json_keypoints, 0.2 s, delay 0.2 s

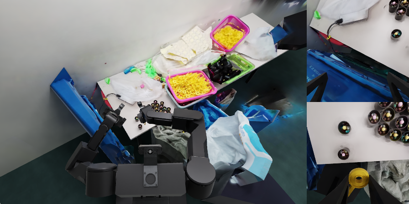R 443 34 131, 13 6 -99, 47 -88 1, 31. L 448 231 191, 58 1 -81, -49 -80 -36, 99. Camera -117 -4 1301, 52 -1 -86, -2 -100 1
{"right": {"points": [428.1, 26.9, 249.8, 431.5, 56.4, 130.8, 455.2, 11.7, 131.2]}, "left": {"points": [377.7, 229.7, 288.4, 418.8, 183.2, 169.8, 476.8, 277.8, 212.2]}}

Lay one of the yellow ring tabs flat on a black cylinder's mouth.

{"right": {"points": [413.5, 56.0, 207.6, 416.9, 84.5, 88.9, 439.6, 45.0, 88.8]}, "left": {"points": [377.9, 228.2, 290.4, 419.0, 181.8, 171.7, 477.0, 276.3, 214.2]}}
